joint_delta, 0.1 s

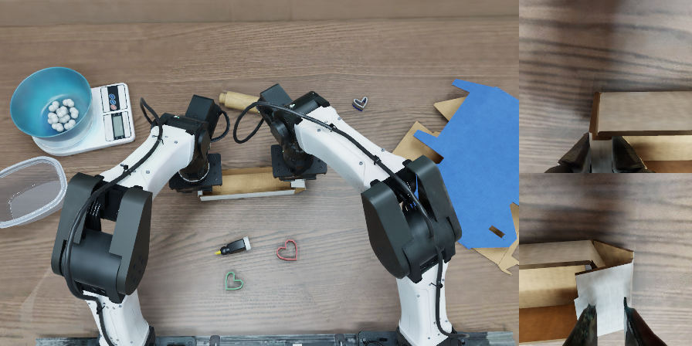R joints 32 123 92 -62 2 29, 342 -55 50, -1 -4 -100, 3 -100 4, 16. L joints -17 114 73 -50 -1 -20, 333 151 25, -1 2 -100, 6 -100 -2, 8. Camera 26 22 900, 36 0 -93, -2 -100 -1

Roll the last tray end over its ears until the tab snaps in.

R496479489507464485517 L501501499502513499492
